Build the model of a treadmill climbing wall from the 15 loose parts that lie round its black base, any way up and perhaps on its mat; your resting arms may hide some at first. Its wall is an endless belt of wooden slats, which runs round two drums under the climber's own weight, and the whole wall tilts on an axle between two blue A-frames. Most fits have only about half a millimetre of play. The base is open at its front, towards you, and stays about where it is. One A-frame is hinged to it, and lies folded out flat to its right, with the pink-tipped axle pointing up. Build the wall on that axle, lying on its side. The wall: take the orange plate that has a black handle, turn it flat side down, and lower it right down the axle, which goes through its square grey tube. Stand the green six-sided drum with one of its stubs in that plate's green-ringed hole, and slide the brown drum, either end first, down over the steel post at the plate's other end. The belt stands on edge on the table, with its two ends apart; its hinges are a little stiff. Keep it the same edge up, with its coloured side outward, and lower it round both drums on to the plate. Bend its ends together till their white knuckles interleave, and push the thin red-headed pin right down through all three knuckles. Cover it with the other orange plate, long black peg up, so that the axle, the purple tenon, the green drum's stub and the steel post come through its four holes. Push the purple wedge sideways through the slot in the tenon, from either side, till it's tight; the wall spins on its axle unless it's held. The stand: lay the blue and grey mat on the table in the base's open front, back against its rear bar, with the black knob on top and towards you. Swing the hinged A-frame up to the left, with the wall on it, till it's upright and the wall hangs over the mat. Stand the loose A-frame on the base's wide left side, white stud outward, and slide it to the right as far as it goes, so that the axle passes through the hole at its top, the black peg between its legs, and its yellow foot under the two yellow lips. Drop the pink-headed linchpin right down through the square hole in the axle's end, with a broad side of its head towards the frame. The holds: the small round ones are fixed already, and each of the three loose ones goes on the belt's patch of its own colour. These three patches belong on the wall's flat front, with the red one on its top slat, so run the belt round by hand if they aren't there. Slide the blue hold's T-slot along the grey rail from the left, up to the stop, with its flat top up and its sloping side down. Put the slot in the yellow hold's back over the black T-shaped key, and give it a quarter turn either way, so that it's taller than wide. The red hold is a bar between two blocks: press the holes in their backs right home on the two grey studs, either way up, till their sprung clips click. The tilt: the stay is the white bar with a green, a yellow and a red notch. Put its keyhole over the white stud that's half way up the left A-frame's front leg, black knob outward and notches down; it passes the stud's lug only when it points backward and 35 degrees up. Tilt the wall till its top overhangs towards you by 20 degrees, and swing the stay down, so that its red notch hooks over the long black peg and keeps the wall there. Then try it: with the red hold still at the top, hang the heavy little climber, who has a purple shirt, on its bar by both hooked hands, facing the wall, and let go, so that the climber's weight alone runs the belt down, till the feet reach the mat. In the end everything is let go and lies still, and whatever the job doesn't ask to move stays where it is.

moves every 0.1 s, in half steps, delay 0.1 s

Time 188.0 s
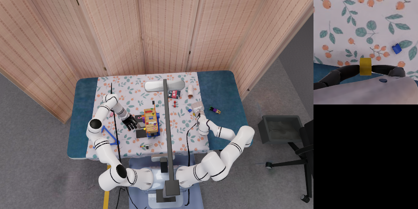C563 R566805389498599490484510598018e611735321 L468795358592512463497597525007e421716329

R443482514497502499490
R425476516
R449484512e458514530
R451486507498500501490e456516526
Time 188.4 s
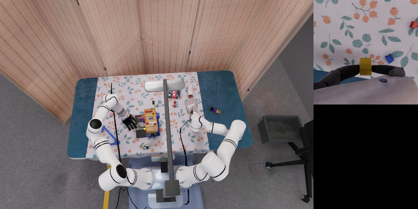C563 R555801391499599489485511598018e602735329 L468795358592512463497597525007e421716329

R441482506496502499490
R424476508
R449484505
R449486501498502501490
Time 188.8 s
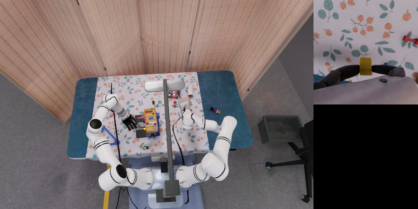C563 R543798392499599487485512598018e591736335 L468795358592512463497597525007e421716329

R441482500
R423478500496500501490
R449486499e447506512
R450486497e446508509
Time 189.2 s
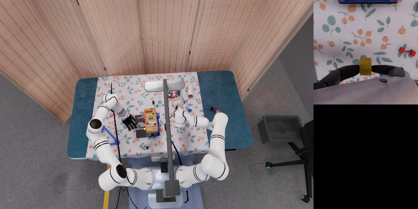C563 R532794393499599485486514598018e580734340 L468795358592512463497597525007e421716329

R440484492497502499490
R425478491
R449486493
R450486490497500499490
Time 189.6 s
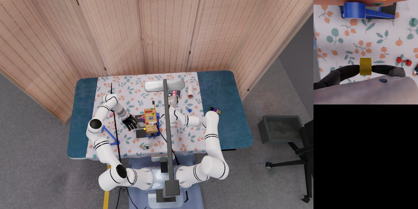C563 R520791391500599484486515598018e567734342 L468795358592512463497597525007e421716329

R440484487
R426480484497500499490
R453488487e447500494
R453486487e448500491
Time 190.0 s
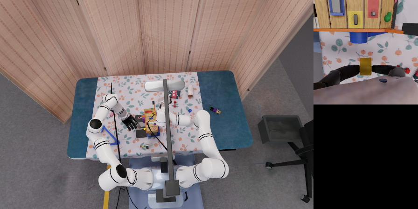C563 R509788389501599483487517598018e555731342 L468795358592512463497597525007e421716329

R448486485
R443484482497498499490
R458490483
R469492490
